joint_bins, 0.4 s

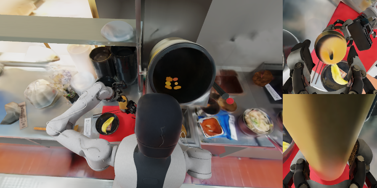R joints -56 -99 52 -54 -88 -29 -7, 473 225 222, 40 91 -7, 91 -40 0, 79. L joints 11 -23 -22 -106 5 -16 -62, 463 221 369, 34 -42 -84, -79 -61 -1, 67. Camera -116 37 1331, 54 3 -84, 7 -100 1

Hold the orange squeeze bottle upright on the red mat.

128 128 127 130 128 128 127 132 113 107 131 146 126 105 91 181
